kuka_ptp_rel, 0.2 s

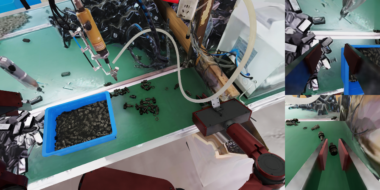R joints 108 -110 -44 -93 40 75 -81, 547 -296 17, 80 45 -39, 49 -87 -1, 19. L joints -97 -125 129 -146 63 135 -11, 358 308 122, 42 2 -91, 43 -88 18, 45. Camera 226 -174 543, 49 18 -85, 19 -98 -9

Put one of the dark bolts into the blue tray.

R: PTP_REL {A1 -0.05, A2 -0.03, A3 0.05, A4 0.02, A5 0.05, A6 0.01, A7 0.05}
R: GRIP(0.0)
L: GRIP(45.3)
